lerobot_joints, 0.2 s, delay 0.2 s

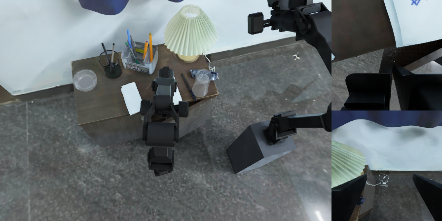R joints 0 70 75 -44 1 -1, 353 -232 284, 77 -2 -64, 0 -100 2, 86. L joints -18 87 39 -42 0 0, 202 166 -10, 0 1 -100, -30 -95 -1, 0. Camera -165 266 900, 39 -11 -91, -26 -97 1
{"right_j1.pos": -0.2, "right_j2.pos": 70.0, "right_j3.pos": 74.8, "right_j4.pos": -44.4, "right_j5.pos": 0.9, "right_j6.pos": -0.6, "right_grip.pos": 99, "left_j1.pos": -18.0, "left_j2.pos": 86.5, "left_j3.pos": 38.8, "left_j4.pos": -42.2, "left_j5.pos": -0.2, "left_j6.pos": -0.4, "left_grip.pos": 0}

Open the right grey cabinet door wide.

{"right_j1.pos": -0.2, "right_j2.pos": 70.0, "right_j3.pos": 74.8, "right_j4.pos": -44.4, "right_j5.pos": 0.9, "right_j6.pos": -0.6, "right_grip.pos": 100, "left_j1.pos": -19.9, "left_j2.pos": 88.3, "left_j3.pos": 35.1, "left_j4.pos": -37.1, "left_j5.pos": -0.2, "left_j6.pos": 0.0, "left_grip.pos": 0}
